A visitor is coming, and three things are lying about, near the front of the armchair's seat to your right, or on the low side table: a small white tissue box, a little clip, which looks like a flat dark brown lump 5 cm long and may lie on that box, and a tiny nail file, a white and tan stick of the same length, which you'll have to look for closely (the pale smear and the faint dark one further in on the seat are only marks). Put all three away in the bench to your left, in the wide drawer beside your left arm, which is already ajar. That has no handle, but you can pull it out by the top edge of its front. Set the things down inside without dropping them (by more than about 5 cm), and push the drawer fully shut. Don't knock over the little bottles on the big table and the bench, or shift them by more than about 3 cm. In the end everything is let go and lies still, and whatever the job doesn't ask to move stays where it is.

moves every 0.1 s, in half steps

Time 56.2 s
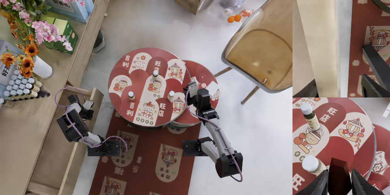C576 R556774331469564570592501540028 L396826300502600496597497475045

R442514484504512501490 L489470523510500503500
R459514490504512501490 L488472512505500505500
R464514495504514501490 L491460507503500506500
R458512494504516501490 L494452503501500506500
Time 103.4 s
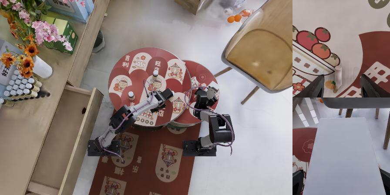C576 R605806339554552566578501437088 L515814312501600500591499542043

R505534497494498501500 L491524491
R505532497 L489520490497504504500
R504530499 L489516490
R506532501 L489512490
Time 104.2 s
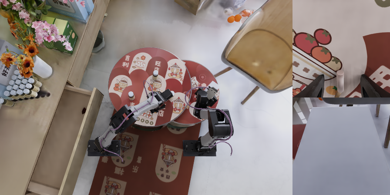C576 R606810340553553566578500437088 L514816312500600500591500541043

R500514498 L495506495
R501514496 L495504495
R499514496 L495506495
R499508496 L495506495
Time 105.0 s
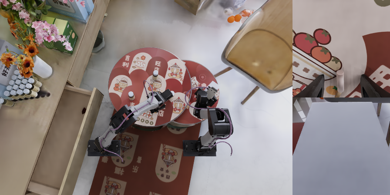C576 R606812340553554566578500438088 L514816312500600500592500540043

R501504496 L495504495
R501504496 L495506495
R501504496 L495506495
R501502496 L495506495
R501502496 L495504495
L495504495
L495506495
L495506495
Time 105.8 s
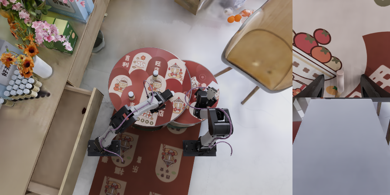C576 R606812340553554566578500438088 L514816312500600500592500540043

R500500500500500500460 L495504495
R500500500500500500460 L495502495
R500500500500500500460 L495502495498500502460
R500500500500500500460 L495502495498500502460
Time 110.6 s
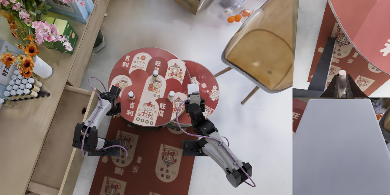C576 R565767320507553585597477506055 L444800300498599487599504513007

R450444481516492502490 L443480530525516493494
R454448483514494502490 L443482532525520493494
R448454483512492502490 L435484531525520495494
R432454478512486500490 L417484527525520497494
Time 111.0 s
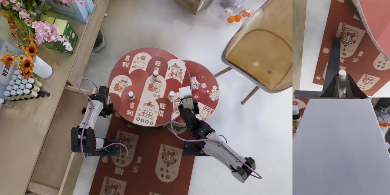C576 R555765315499552586595473517055 L433800299501599487600501508007

R446454484512490504490 L437482530527518498494
R449458487514492504490 L437482532528520500494
R443462486512490504490 L427484530528520502494
R428466480512486504490 L411486530528520502494
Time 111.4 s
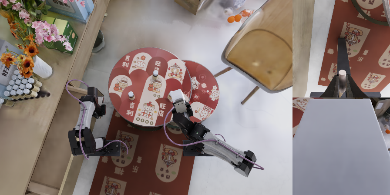C576 R544766311491552585591469528055 L423801298503599488600497504007

R441464488511490506490 L427484532528518504494
R443466490513490508490 L427484534525522506494
R437468491513490508490 L419486533525522508494
R419472489513484508490 L403488531523520507494
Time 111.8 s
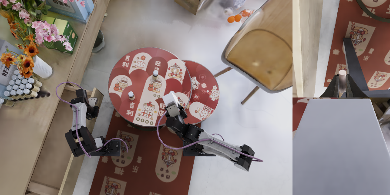C576 R535769307485554583585465538055 L412802296505599488600494498007

R430468492513488510490 L418484537525518510494
R432468497512488512490 L413482542525520512494
R426468496512486512490 L405480541527520512494
R414476494513480510490 L390482537524520514494
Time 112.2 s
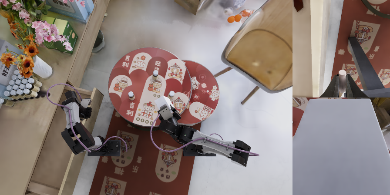C576 R525772304479554581580462546055 L401802295507599489599492493007

R426474496512484512490 L408482536524516514494
R432470497510486514490 L408486536522520515494
R434472497510486514490 L402490535522520515494
R428478492509484511490 L384496532522520515494
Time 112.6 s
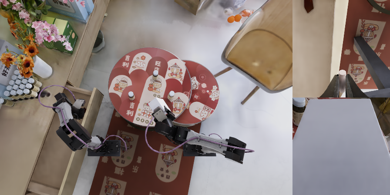C576 R518776303474554580575460552055 L390804295509599490599490487007

R438474495506486513490 L403492533522516517494
R446468496506488515490 L408504534522518519494
R454462500508492517490 L409516532522518519494
R452462499508492517490 L397530530520518519494
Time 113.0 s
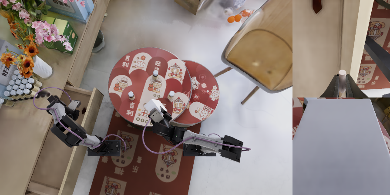C576 R513778301470554578572459556055 L381810294510599491597488480007

R458464498506494515490 L407518531519512521494
R465462501506496515490 L418526537521510523494
R469456502506498515490 L426536538521508523494
R471456502506498517490 L427556534519504523494
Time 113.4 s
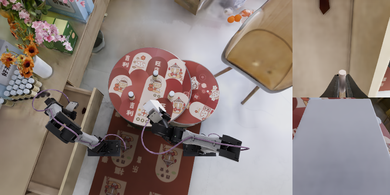C576 R511778301468555578570459558055 L375818294510599492596489476007

R473456502506498517490 L437544530517502521494
R475458503506498515490 L447548529517502521494
R477462503506500513490 L451550534517500523494
R486472502505500511490 L453566530517500521494
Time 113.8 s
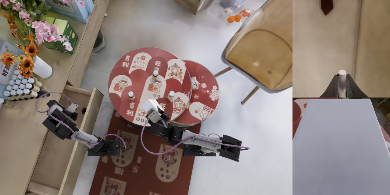C576 R508774301465551578572461558055 L373830294510599492596488475007

R496486501503500506490 L456550528515500520494
R504496503 L451550532517500523494
R506498503 L446552537519498523494
R506500501 L449568535517498523494
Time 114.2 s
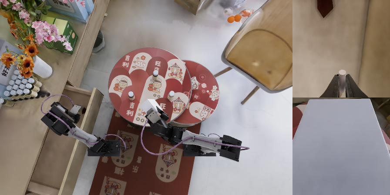C576 R507773301463550578572462558055 L373841294510599492596489474007

R506500501 L453550530515498520494
R506502501 L453548532517498521494
R506502501 L449542535517498523494
R506504501 L449540535517498523494
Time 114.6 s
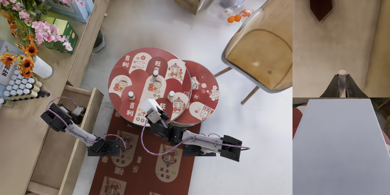C576 R507772301463550579573463558055 L374852293510599492596488475007

R506506501 L451536534515498520494
R506506501 L448526537517498521494
R504506501 L446514537517498521494
R502504500 L446510539517498521494
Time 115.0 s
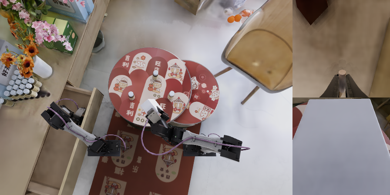C576 R508773301463550579573462558055 L374859292510599492596488475007

L444506539517498521494
L446506539515498520494
L448502537515498520494
L451500536514498518494
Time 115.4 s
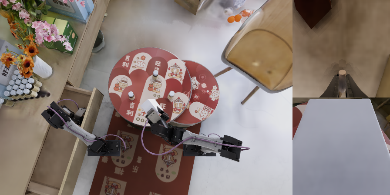C576 R508773301463550579573462558055 L374863293509599493596490475007

L451500536514498518494
L451502536514498518494
L453502534514498518494
L453496534514498518494
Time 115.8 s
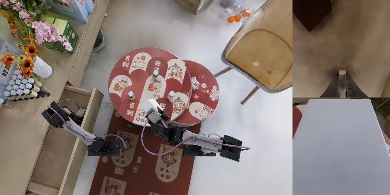C576 R508773301463550579573462558055 L374865293509599493596489475007

L451490536514498518494
L451486536514498518494
L451486536514498518494
L453486534514498518494
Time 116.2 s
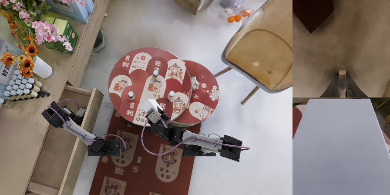C576 R508773301463550579573462558055 L373865293508599493596490475007

L453486534514498518494
L457486530512498516494
L464486525510498514494
L473486516507500509494
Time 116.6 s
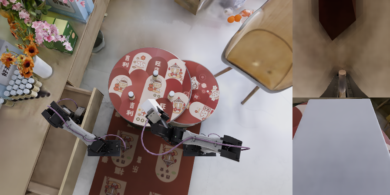C576 R508773301463550579573462558055 L370865296503600497597496474007

L484488510505500507494
L489488507
L494490503
L502496498
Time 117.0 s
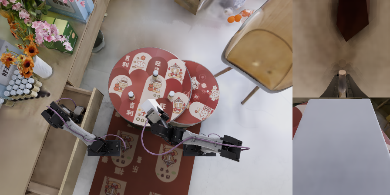C576 R508773301463550579573462558055 L367864298500600500597500475007

L507500495
L509504493
L507502495
L505502497
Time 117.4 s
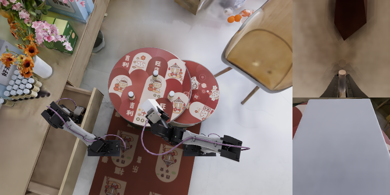C576 R508773301463550579573462558055 L367864297500600500597500475007

hold
hold
hold
L502502500498500498536
L502502498498500498536
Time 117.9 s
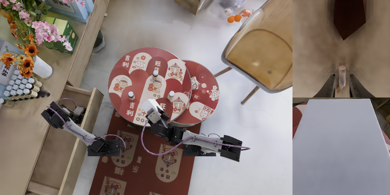C576 R508773301463550579573462558055 L368864297501600500597499475028

L502500500498500498525
L502502500
L500502500
hold
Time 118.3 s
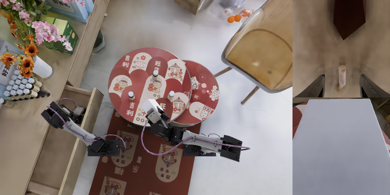C576 R508773301463550579573462558055 L367863297501600499597499475041

hold
L502502498
L505480497
L502458498
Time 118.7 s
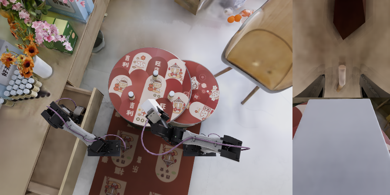C576 R508773301463550579573462558055 L368863297502600499597498475041

L500416500
L498382502
L500356500
L507350495
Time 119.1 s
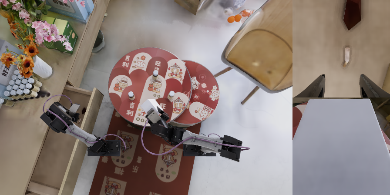C576 R508773301463550579573462558055 L365845299498600501597502475041

L516352486
L521354483495500493500
L518352486497496492500
L516348488501494492500
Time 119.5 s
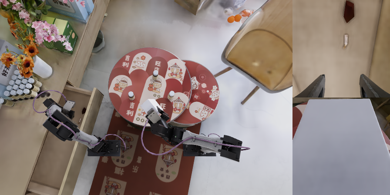C576 R508773301463550579573462558055 L365821299498600502597502475041

L519348491507488491507
L526348489512482488507
L557360496516476484510
L585370502521474483506
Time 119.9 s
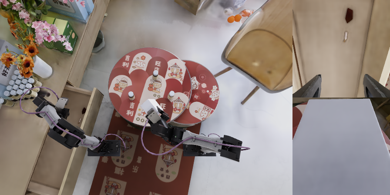C576 R508773301463550579573462558055 L367798298498600508598503483052

L604402506519476482507
L608428511516480484500
L605452515514482486500
L581474509510484487500
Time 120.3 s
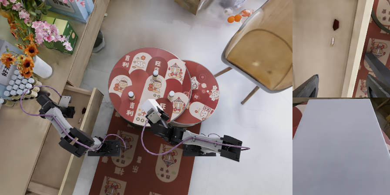C576 R508773301463550579573462558055 L381785300502599516599500490057

L577478511510484489505
L579478513511482491505
L591476515513482492500
L575476512513484494500
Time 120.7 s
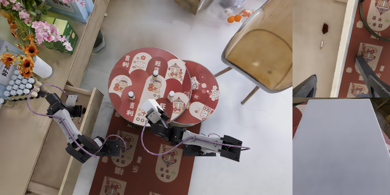C576 R508773301463550579573462558055 L393781301503598519600498494061

L571476514513482494500
L575478514513482492500
L585478514513482492500
L569480512511484493505
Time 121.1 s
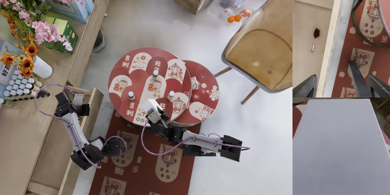C576 R508773301464550579573462558055 L405777303503597525600497498062

L567480511511480493509
L571480514511478493507
L581478513513478494500
L561480511511480495500
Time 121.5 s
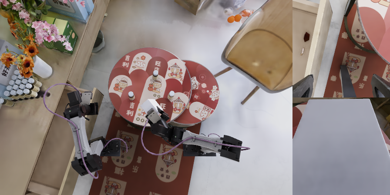C576 R508773301464550579573462558055 L418773304505595530600494501070

L555480510503476490500
L559480510494474483500
L567474513495476481500
L572466516491474477507
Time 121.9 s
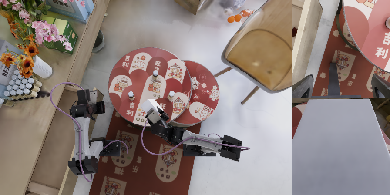C576 R508773301464550579573462558055 L429771304509596527599488509071

L577466515486472472507
L571470512484476471500
L577472511482476469500
L582470507480476467500
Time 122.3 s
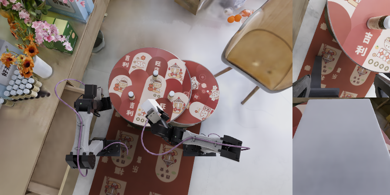C576 R508773301464550579573462558055 L440766306519596519596478519076

L578470507482478469500
L582468507480478467507
L586466506479478465507
L580468505480480467500
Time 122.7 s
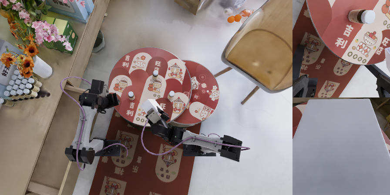C576 R508773301464550579573462558055 L452762307531594511590467530082

L584468506480480467500
L589468502479480465500
L582470505480482467500
L587472502479480465506
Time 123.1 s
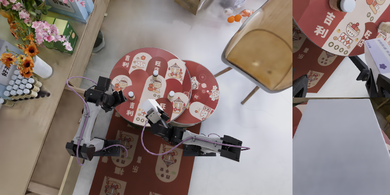C576 R508773301464550579573462558055 L463758307543590504582459540084

L593472501477480464506
L587474502480482467500
L590476505485486478500
L592478503486488488500
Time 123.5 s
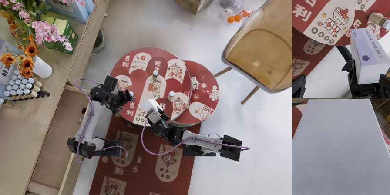C576 R508773301464550579573462558055 L475756305552585497574456550088

L599480502487492494500
L578484505489492494500
L564490505490490497500
L554494502492490499500
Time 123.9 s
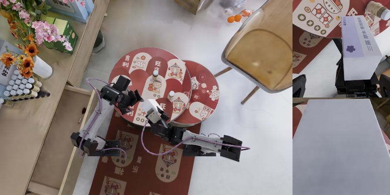C576 R508773301464550579573462558055 L487755303553585491574460554088

L552494501494492499500
L548496503496494499500
L539496508
L531496510500494500500
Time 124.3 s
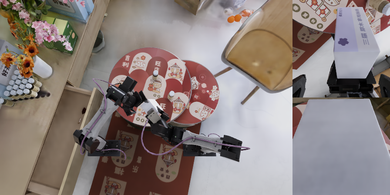C576 R508773301464550579573462558055 L492755301552585488574463556088

L527496510
L527498510500496500500
L527498508
L527500508
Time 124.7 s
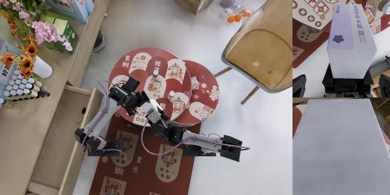C576 R508773301464550579573462558055 L495755301551585487574465558088

L523498507
L519498509
L516496512
L514498512
